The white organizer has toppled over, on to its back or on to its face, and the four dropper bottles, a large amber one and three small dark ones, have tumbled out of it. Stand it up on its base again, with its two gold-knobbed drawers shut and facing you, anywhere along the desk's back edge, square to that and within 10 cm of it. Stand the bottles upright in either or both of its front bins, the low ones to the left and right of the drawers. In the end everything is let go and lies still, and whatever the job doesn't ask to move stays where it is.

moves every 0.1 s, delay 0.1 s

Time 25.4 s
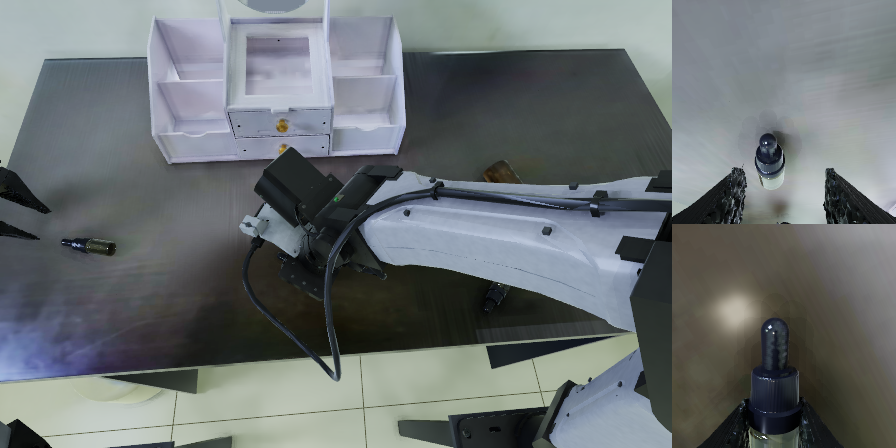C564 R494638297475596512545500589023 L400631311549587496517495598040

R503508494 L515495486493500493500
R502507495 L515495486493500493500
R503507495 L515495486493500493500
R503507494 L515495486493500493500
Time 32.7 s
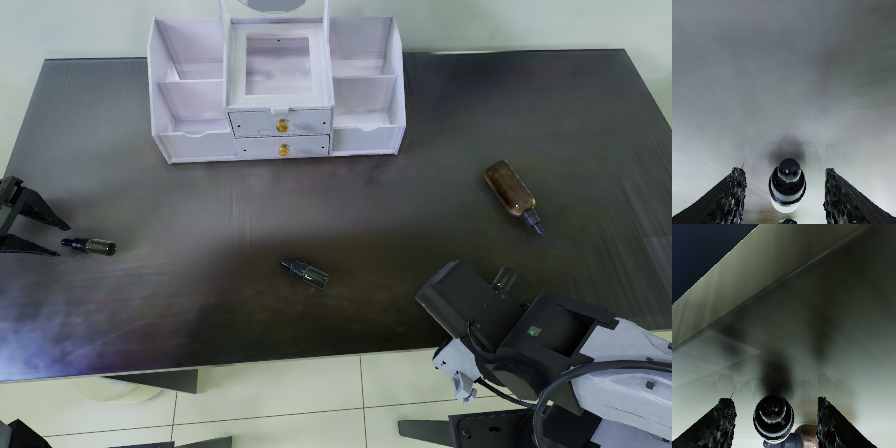C564 R562639285533582546421498561042 L404638307553585494516497599040

R500503499 L504511500497499498500
R500503499 L503510500497499498500
R500502499 L503508500498499498500
R499502499 L501504500
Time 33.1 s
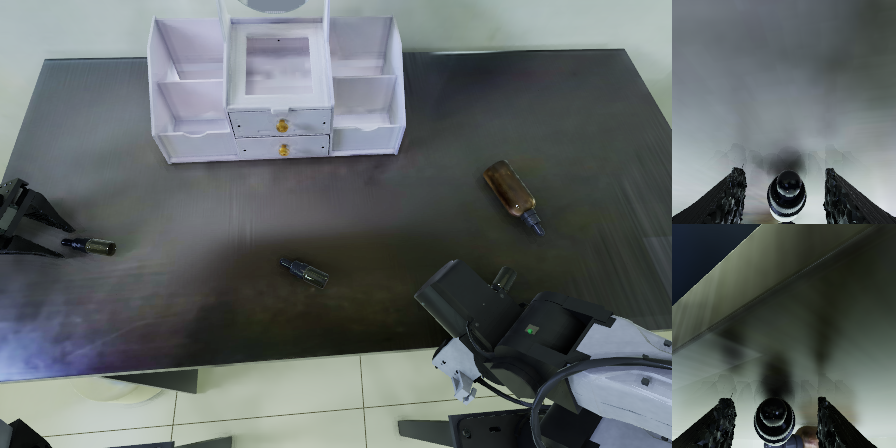C564 R562639285534582545421499562042 L405640307554584492516499599040

R499501499
R498501499
R499501499
hold
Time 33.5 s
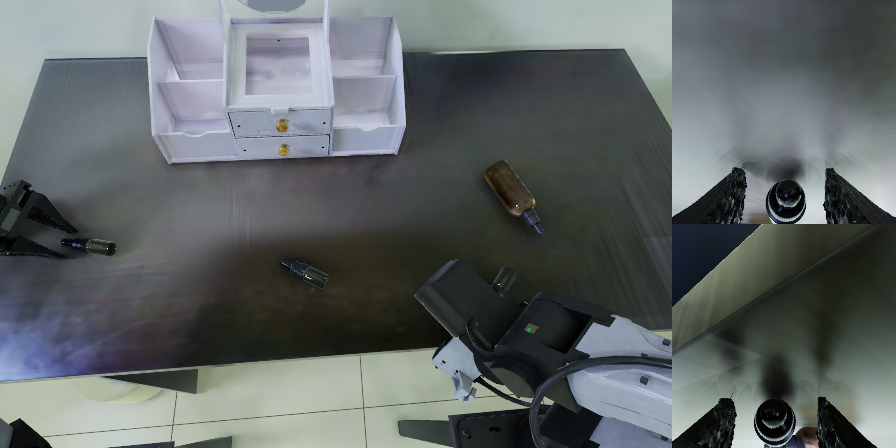C564 R562639285534583545421499562042 L405640307555583492515499599040

hold
hold
R500500500500500500460 L500499500500500500460
R500500500500500500460 L500499500500500500460
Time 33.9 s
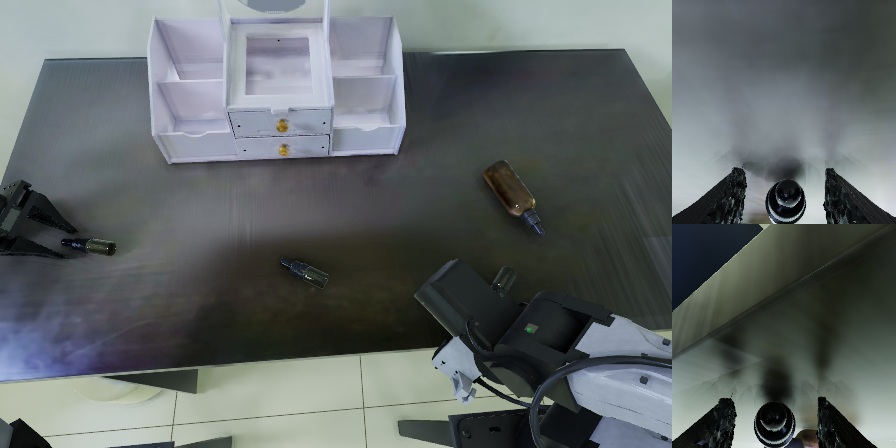C564 R562639285534583545421499562020 L405640307555583492515499599018

R500500500500500500480 L500500500500500500482
R500500500500500500490 L500500500500500500490
R500500500500500500490 L500499500500500500490
R500500500500500500490 L500499500500500500490
R505490493496501497490 L502487495497500500490
R510480486493501495490 L503473491495501499490
R505464490490506499490 L503457495495504505490
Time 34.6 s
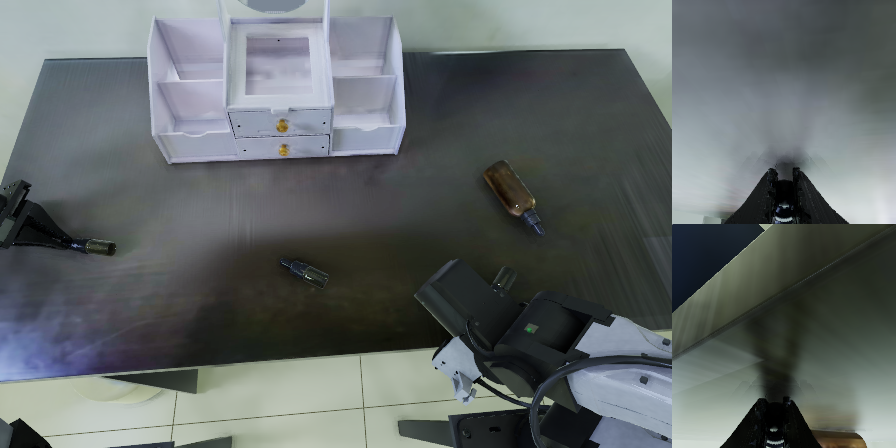C564 R563639283535584542421502561010 L406640306555583491515500599010

R496450499491511504490 L502443501497508511490
R487452511489521510490 L506440514502516522490
R484463515486529513490 L509441522505522531490
R485473516483534514490 L513445526507525534490
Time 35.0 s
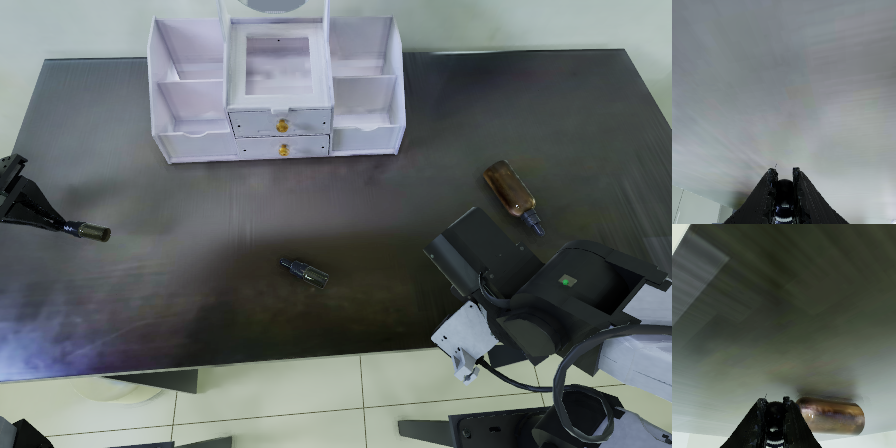C564 R559623290531589533432496574010 L409627313542590488528500596010

R484477515482535515490 L512449527509524535490
R482473515485536518490 L508450528512523534490
R481470517487537519490 L505448531516522534490
R480471516488537519490 L505447537521523533490
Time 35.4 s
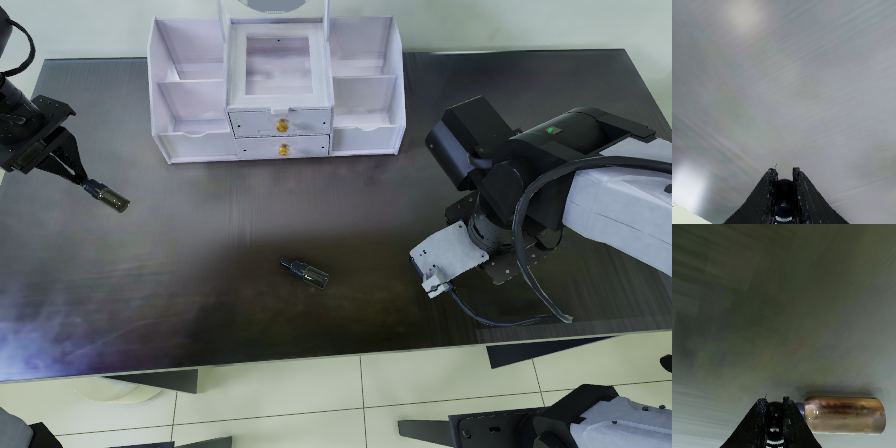C564 R554617301523597512462498592010 L419616325513599491553500585010

R479472516488537520490 L506447541524523533490
R478472518490537521490 L508448547529524531490
R477472520492538522490 L508448555534525530490
R476473523495538522490 L510447560538525528490
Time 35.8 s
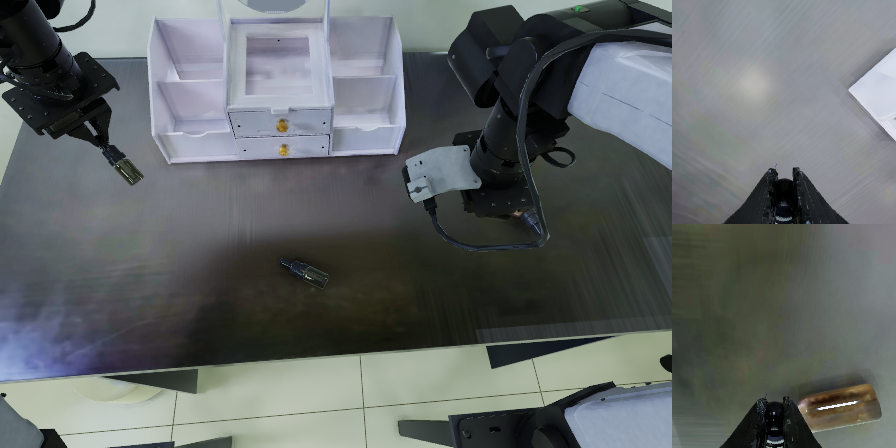C564 R548609313504600504496496600010 L428607335490599509573501568010

R475473525497538522490 L512447562541525526490
R475474529500538523490 L515450561542525524490
R476475534502539523490 L518451561544525522490
R476478538505539524490 L520448561546525519490
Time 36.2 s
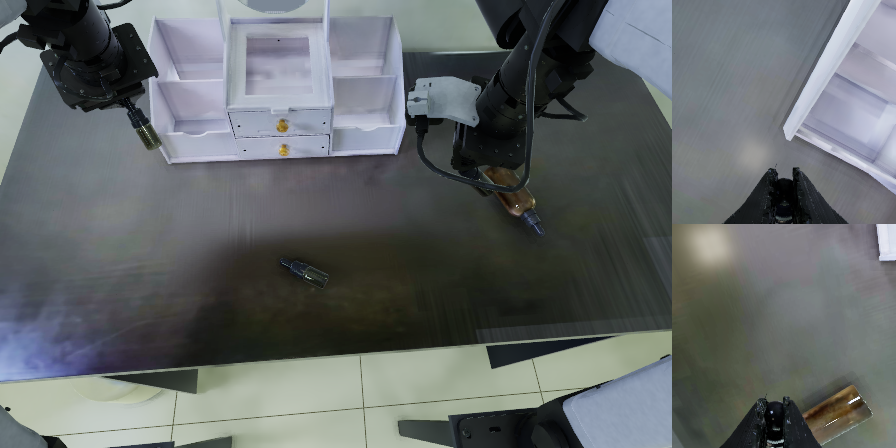C564 R544602323486599508532497595010 L437603346482590540589498545010

R475478545509539524490 L522443561548525516490
R475479550514539523490 L522439558549524514490
R476477555517540523490 L522436555549522512490
R477477556520540522490 L516457543541517509490
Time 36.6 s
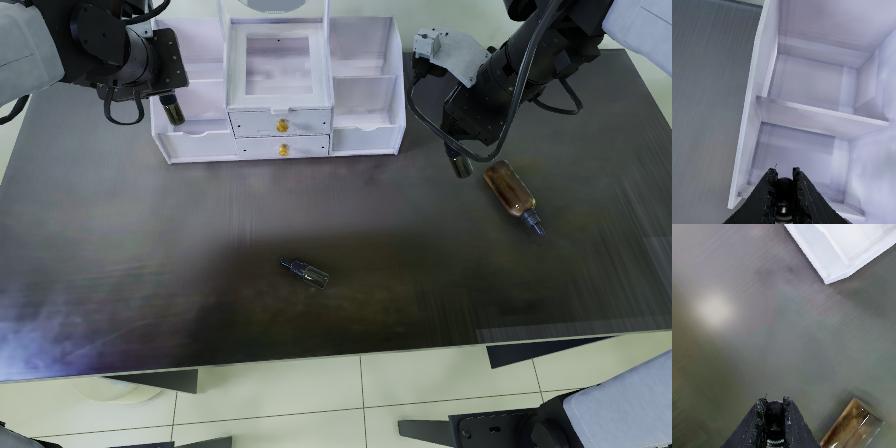C564 R539598334475594525564497577010 L444603357488573568598498519010

R478478553521540521490 L512476533533512506490
R481476550524541519490 L505488520523507504490
R481468550527541516490 L501492514517503503490
R484463549530542514490 L500484513514501502490
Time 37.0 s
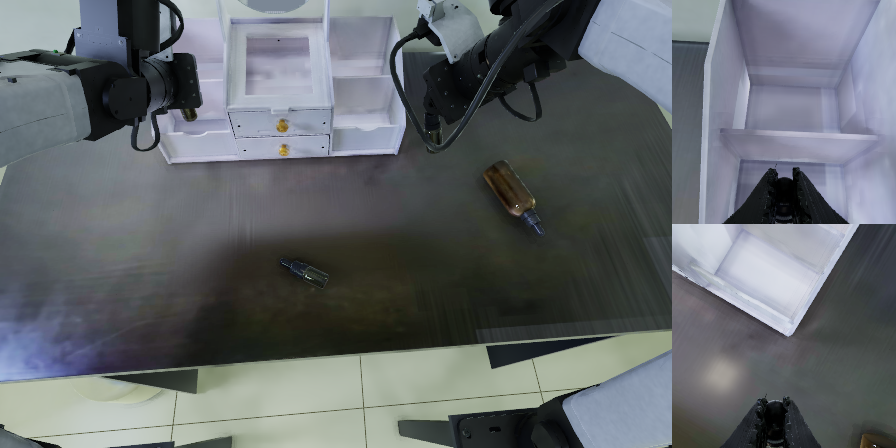C564 R535601345476586545587499548010 L446609360493564577600500509010

R487459550532543513490 L499481513512500501490
R490460547533544511490 L499478513512500501490
R492462545533544509490 L499478513511500501490
R488467544531541509490 L499478512511500501490
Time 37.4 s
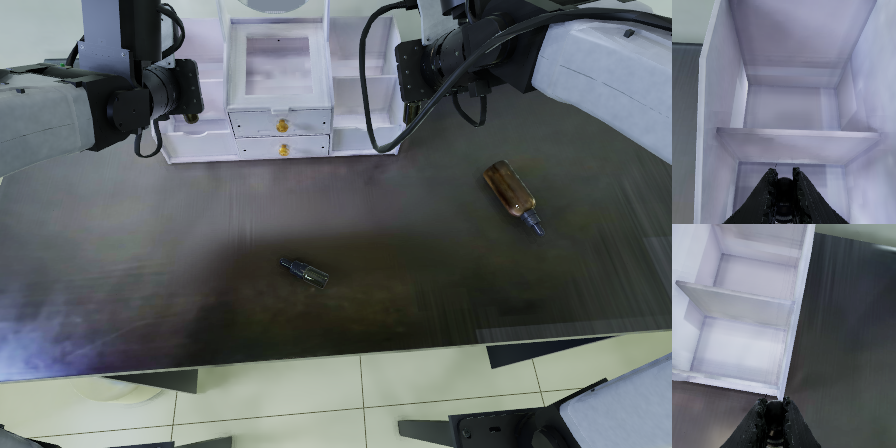C564 R530595356493572569599496514010 L446610360493563578600500509010

R485476544529539508490 L499478512511500501490
R483494539524529508490 L499479512511500501490
R482502533522521508490 L499480511510500501490
R488506520516513507490 L498482509508499501490
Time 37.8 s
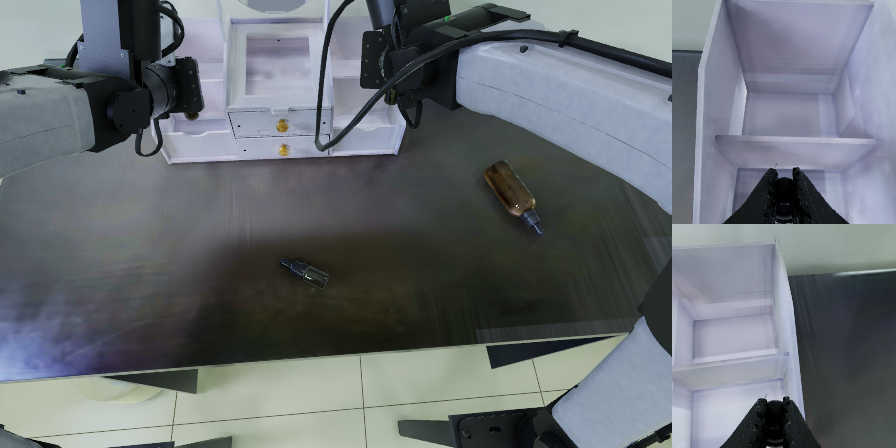C564 R525600364511561578599497488010 L447608361493560580600501508010

R492512511510508505490 L499485507507499500490
R495508505507505503490 L498488505505499500490
R494500506507504503490 L498491503503499500490
R494493507507504503490 L498494501
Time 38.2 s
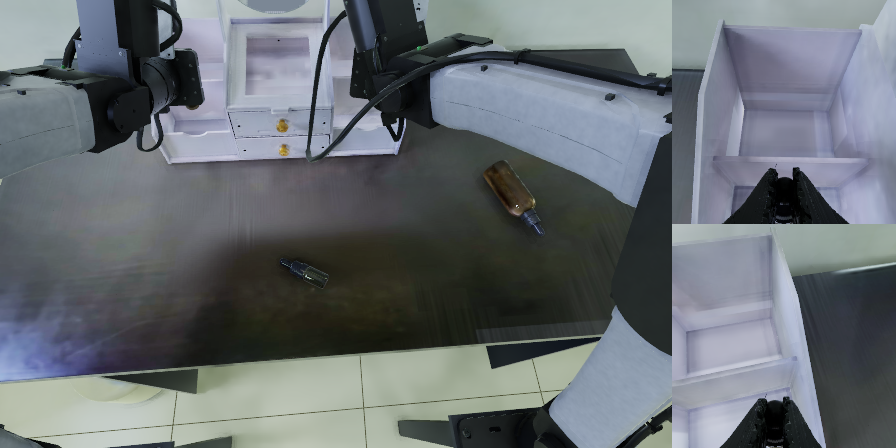C564 R525606365513560579599498485010 L447606363494556583600500507010

R493490507508504503490 L498496500
R494491506507504503490 L498496500
R494491506507503503490 L498496500
R495493505506503502490 L498496500
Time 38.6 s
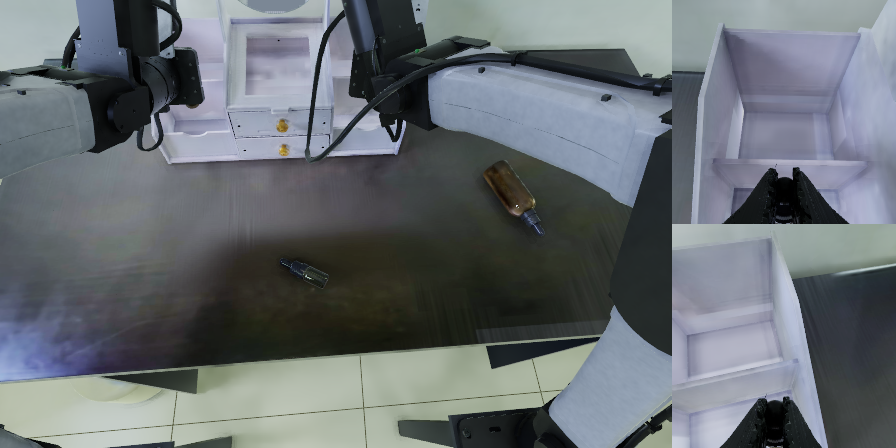C564 R524605366514558581599500483010 L447606363494556583600500507010

R496494504504502502490 L498496500
R498497503503501501490 L499496500
R500498502 L500496500
R500498501 L500497500
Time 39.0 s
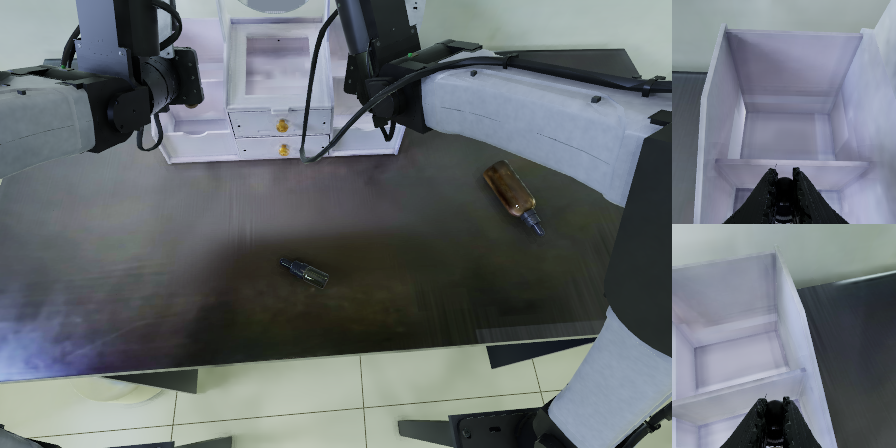C564 R523603367514554583598502482010 L447606363493556583600500508010

L500497500
L500497500
L500497500
L500497500
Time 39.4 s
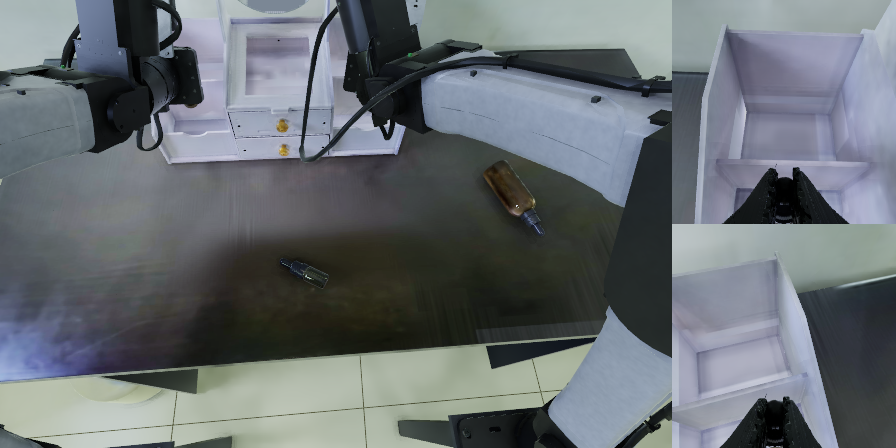C564 R523603367514554583598503482010 L447605363493555583600500508010

hold
hold
hold
hold
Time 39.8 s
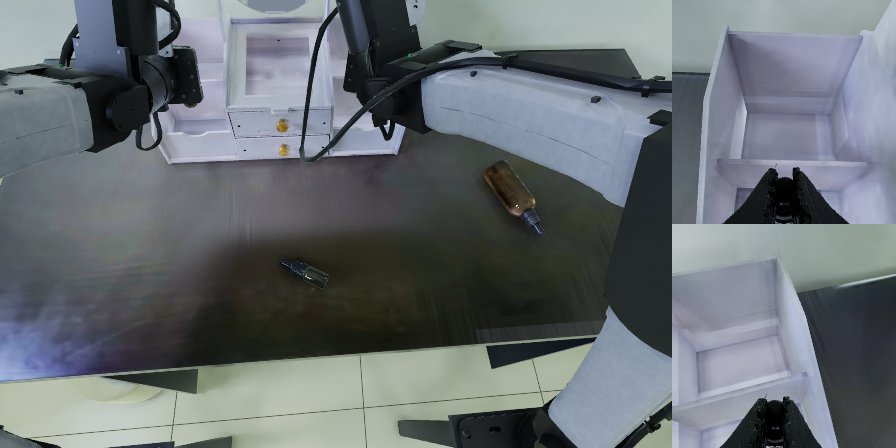C564 R523603367514554583598503482010 L447605363493556583600500508010

hold
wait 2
R500505500 L500505500
R500510500 L500511500
R499519500 L500521500
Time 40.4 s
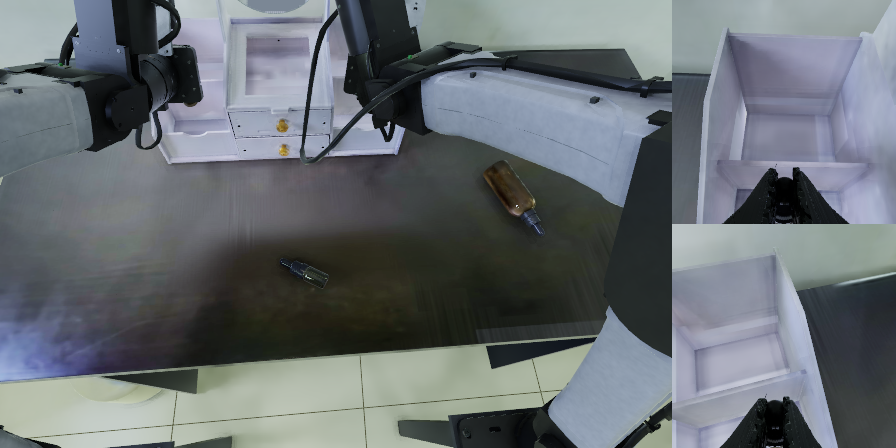C564 R523605367514555583598502481010 L447605363493556583600500508010

R498526502 L500532500
R497533503 L500544499
R497537503 L500554499
R497533504 L501557500
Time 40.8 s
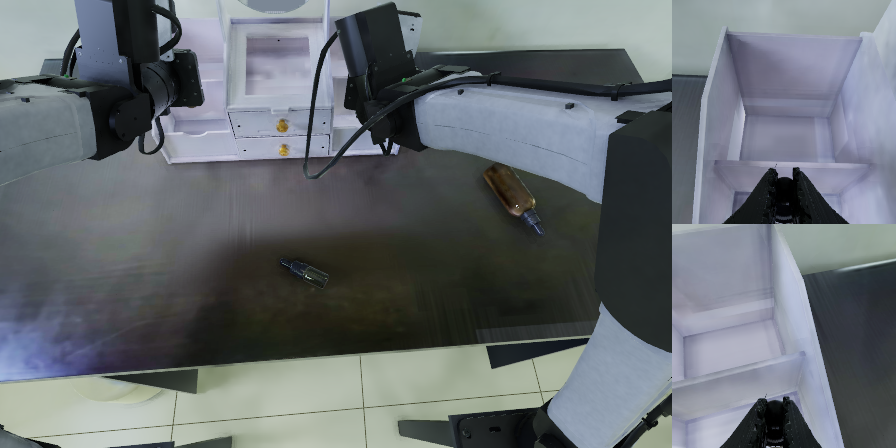C564 R524614366515556582598501481010 L447608364494553584600500508010

R496526505 L500554500
R495516505 L500545499
R496511505 L500536499
R496507504 L501530498
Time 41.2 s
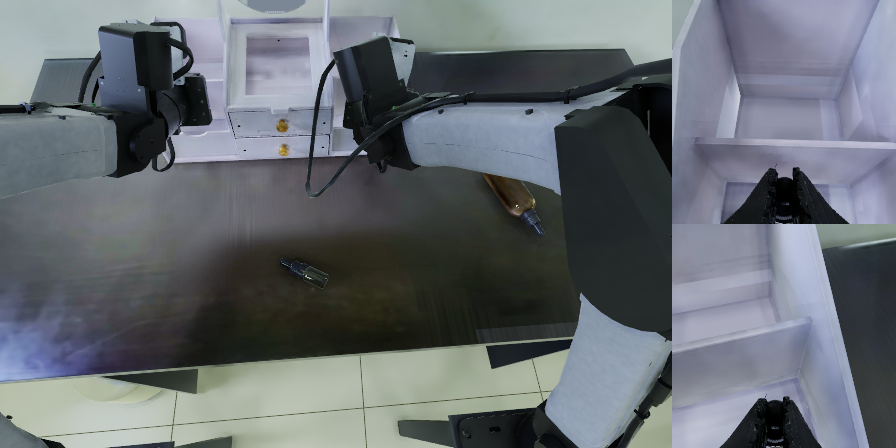C564 R524621366515555582598501481010 L447616364494554584600500508010

R496505503 L500529497
R497505502 L500530496497500501490
R498505501 L499531495496500501490
R498506501 L499532494495500501490
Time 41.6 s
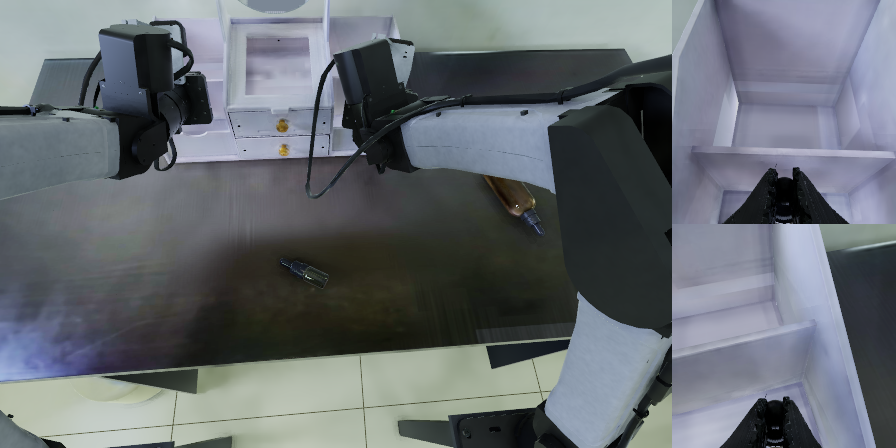C564 R523621367514554583598502482010 L447615365494552585600499508010

R498506501 L498532494495500501490
R498505501 L499528494495500501490
R498503500 L500516496
L500503500
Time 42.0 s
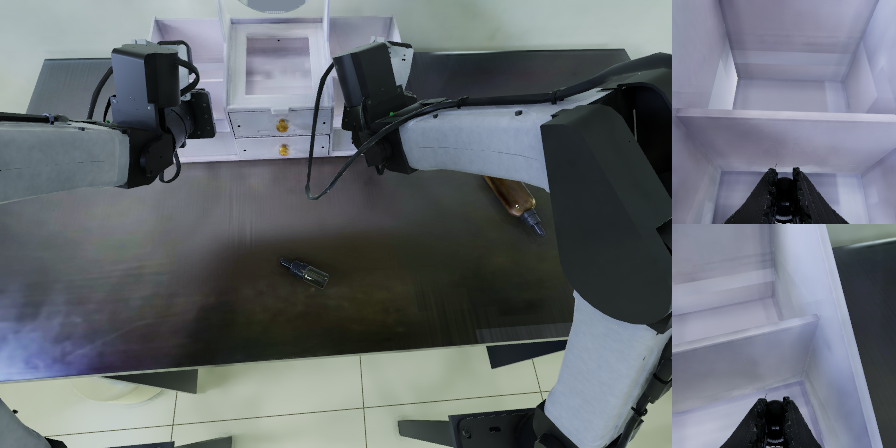C564 R523622367515554583598502481010 L447623364493555583600500508010

L500503499
L499503499
L500503499
L500503499
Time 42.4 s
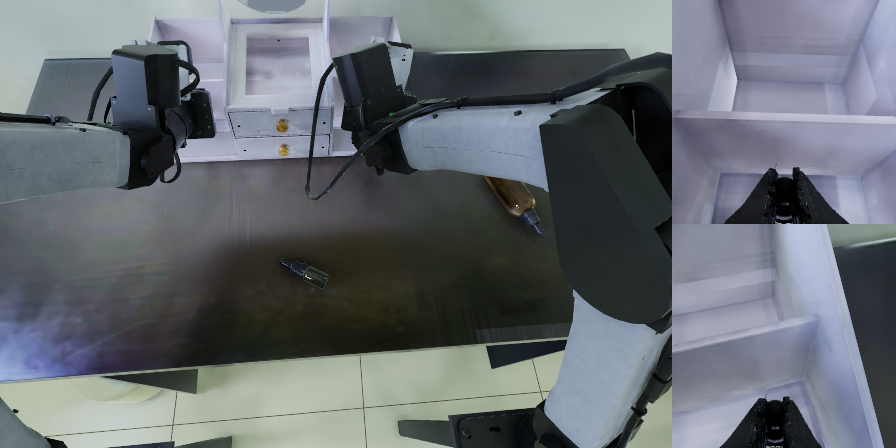C564 R523622367514554583598502482010 L447623364493555584600500508010

L500503499
L500503499
L500503499
L500503499
L500503499
R500500500499500500518 L500503499499500500518
R500500500499500500518 L500503499499500500518
R500500500499500500515 L500502499499500500515
hold
L500496500
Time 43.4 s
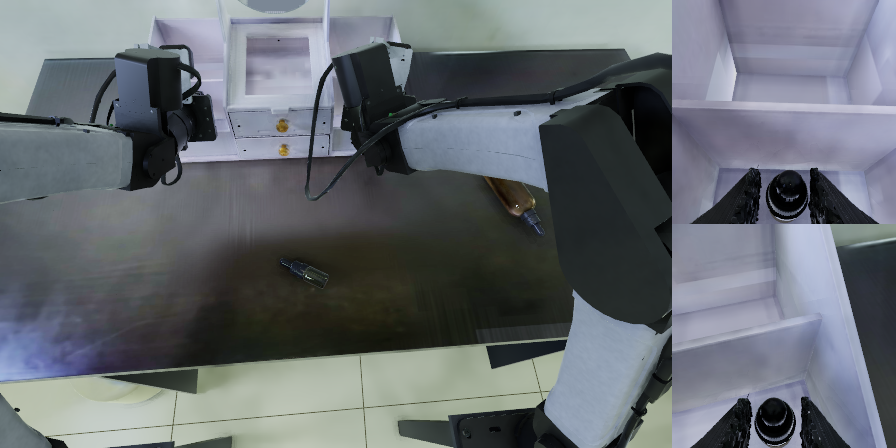C564 R523622367514554583598502482026 L447625363493556583600500508026

L500496500
R502494492498501499500 L499491490499500501500
R503488484496502497500 L499486481496499501500
R498473474497500499500 L497475466494498502500
R494454468499499501500 L496460457493496502500
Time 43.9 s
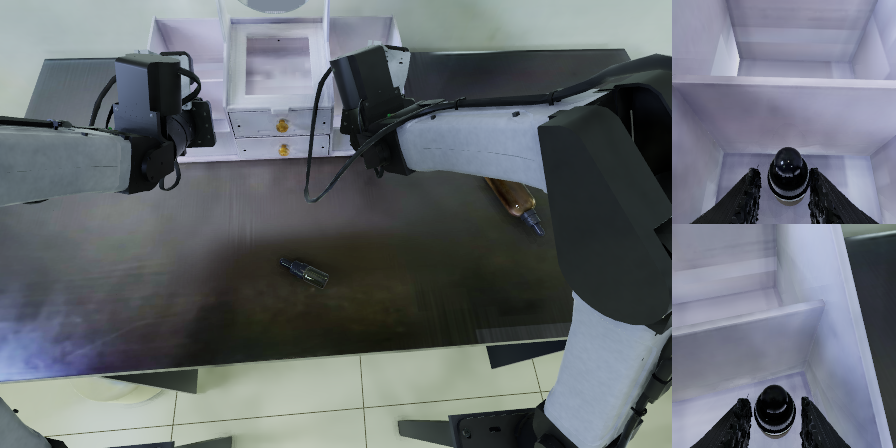C564 R522624364514558580599499483026 L446625359492560580600502509026

R506444462503493504500 L501463450488491501500
R521448457504487506500 L506473447481485499500
R542474453501482503506 L512491449475482497500
R551489458500479502506 L515498454473480495500
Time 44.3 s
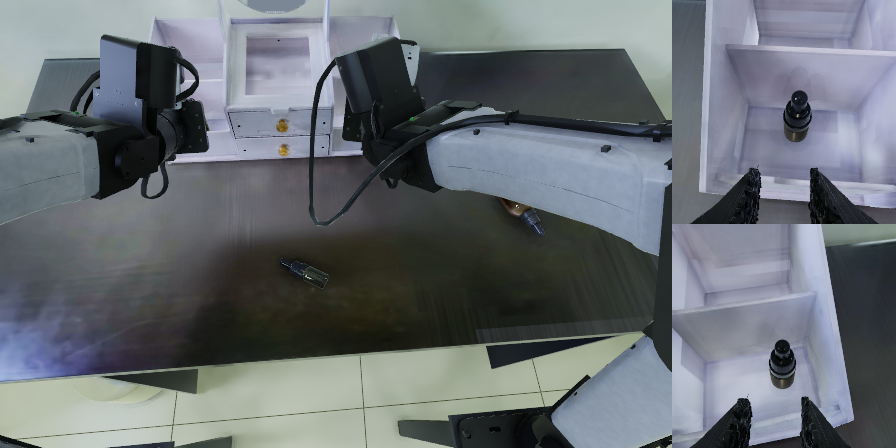C564 R525611350503558581600503494029 L449617345486571569599505516026

R556498461500477501506 L515499455473478493500
R553499460501475501500 L516504454470476492500
R548496459502474502505 L519511451467475490505
R545494459503473502500 L523514448465474487505
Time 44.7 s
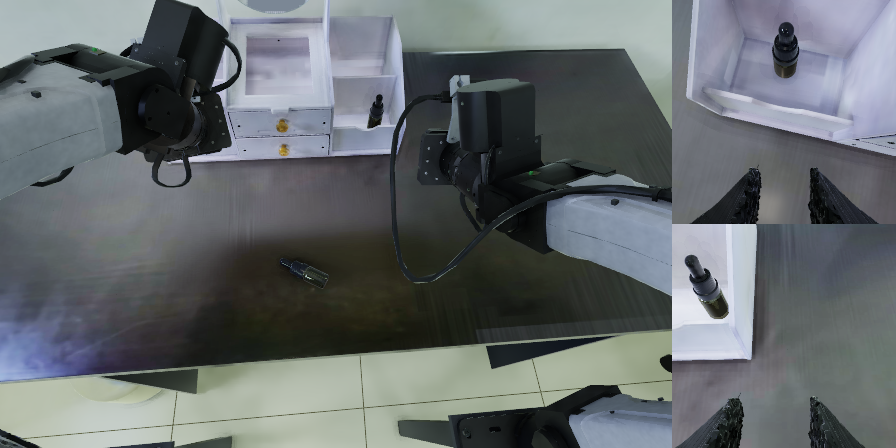C564 R548616336490564576600504509036 L456615337481586548594502533028

R541495460504474501505 L528512447465475483505
R538501458502474500500 L532510449466474480500
R534506456500475499500 L535508451467475478500
R532508455499476500500 L538508451468475476500
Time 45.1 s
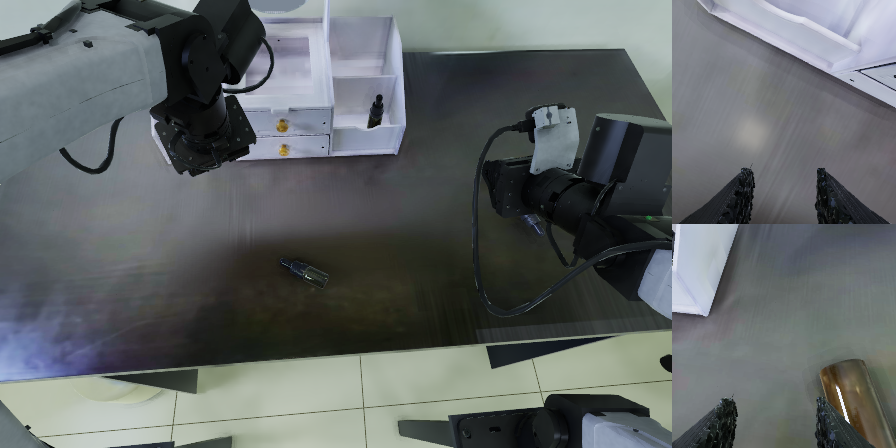C564 R567614326479562576597504523041 L465618328490597520584498553033

R531508456500477500505 L539507453469476474500
R530507458501478500505 L541505455470476472500
R529508465502481498500 L542503459472477470500
R529508474503484497500 L542501462473477469500
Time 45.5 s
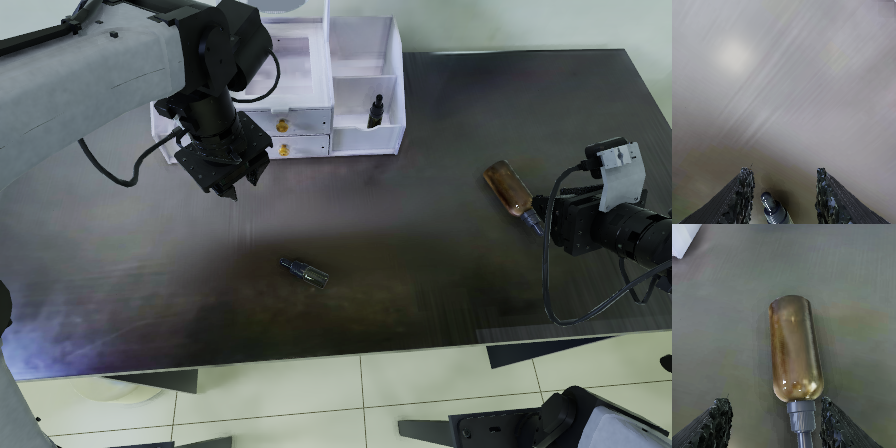C564 R584618315473564572594503533045 L476620319512599497571494570033

R520509485504488497500 L538504461474478469506
R512510492504492497500 L534504464476478469506
R500505495503494499500 L527503471482480472500
R497500496502496501500 L523498478488482475500
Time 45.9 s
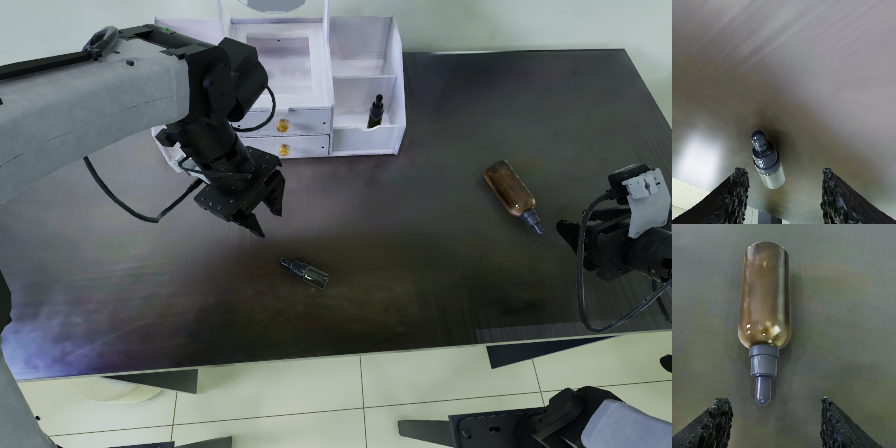C564 R591624311471566569592500539045 L483628307536591478555499584038

R496497497503498502500 L515497484493487483500
R496496497502498502500 L508500488495492489500
R496496497502499503500 L505496494496495493500
R496496497502499503500 L504491496497496494500
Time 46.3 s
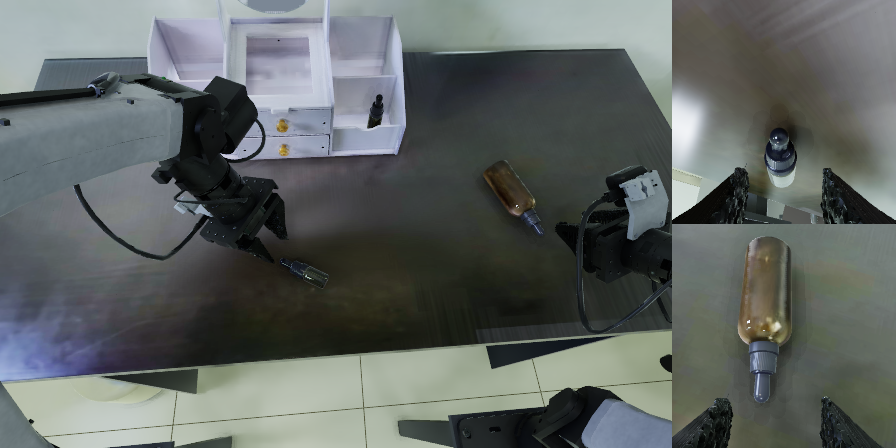C564 R591624311471566569592499540045 L485633302545586476547499588038

R496496497502499503500 L505487497497496494500
R496497497502499503500 L504488496497497495500
R496498497 L503488495497497495500
R496499497 L503488494496497495500
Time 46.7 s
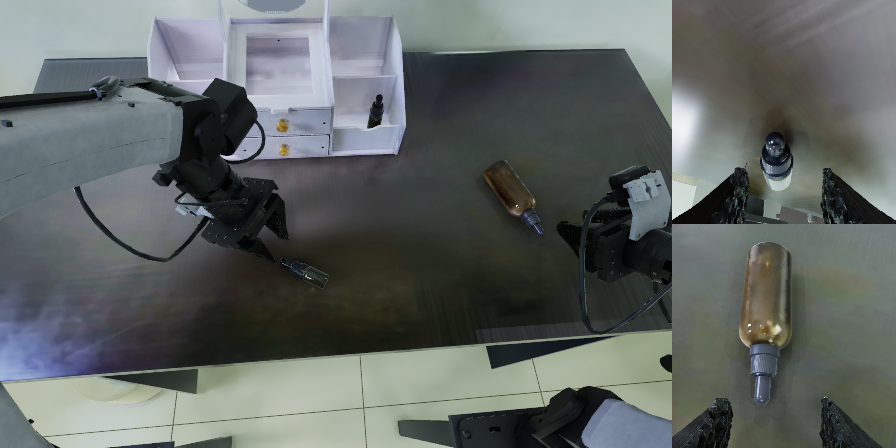C564 R591623311469564570591500540045 L485633303546586477546498589038

R496500497 L502488495497498496500
R497501497 L502490496498499497500
R498501497 L501493496
R499501498 L499497495
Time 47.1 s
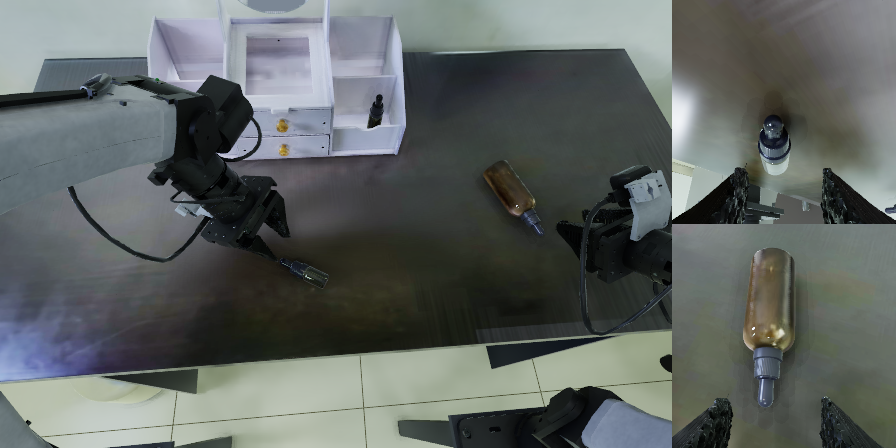C564 R590622311468563571591500541045 L486630302550583477545497589038

L499499496
L498500498
hold
hold
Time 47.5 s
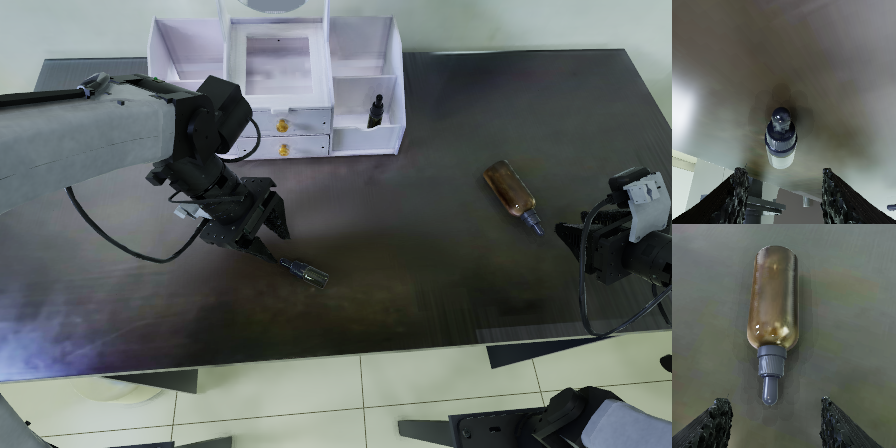C564 R590623311468564570591501541045 L486630301550583475545499589038

hold
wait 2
R499506503 L501504501
R497512506 L502509500
R495522513 L504517499
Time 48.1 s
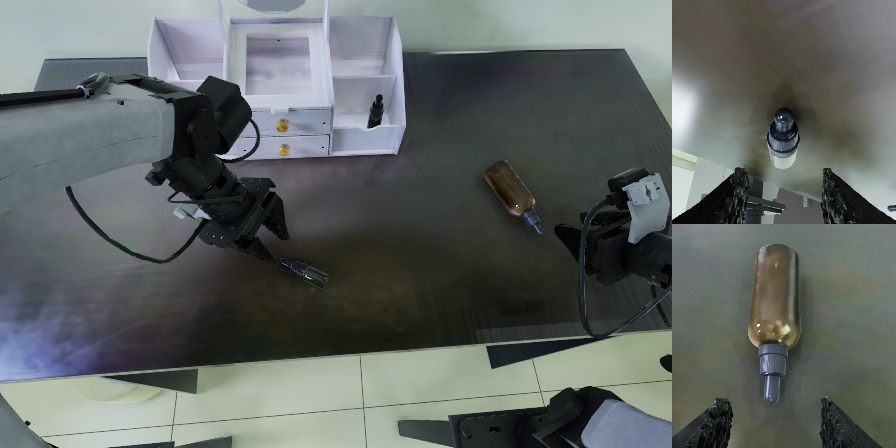C564 R589624310468564570591502541045 L486630301550583475545500590038

R496528521 L506524498
R497531524 L507528499
R501528525502503496500 L508530501
R506519524503504495500 L508529502
